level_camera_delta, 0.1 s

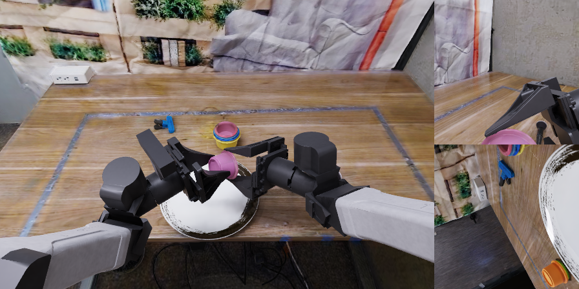R 19 458 383, -67 33 66, 0 89 -45, 61. L -7 447 366, 82 -8 57, 57 -1 -82, 49. Camera 626, -1 72 70, 100 2 0

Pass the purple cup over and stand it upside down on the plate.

R500500500500500500513 L500500500500500500492
